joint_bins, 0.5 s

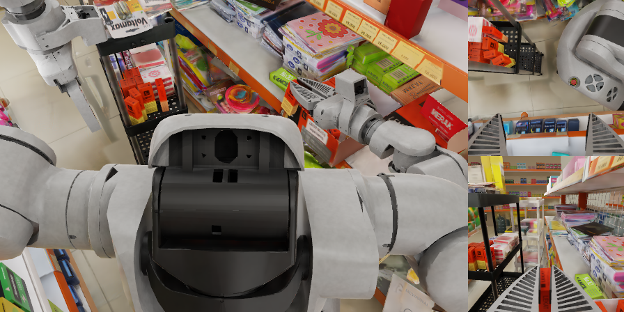R joints -100 -39 16 -143 43 -31 11, 514 -140 229, 82 53 -22, 54 -84 -1, 15. L joints -113 61 163 -134 -71 72 -45, 357 317 307, 16 1 -99, -86 -50 -14, 119. Camera -203 -15 840, 63 3 -78, 3 -100 -2

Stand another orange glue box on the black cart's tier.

157 134 81 108 125 93 77 26 128 128 128 128 128 128 128 252
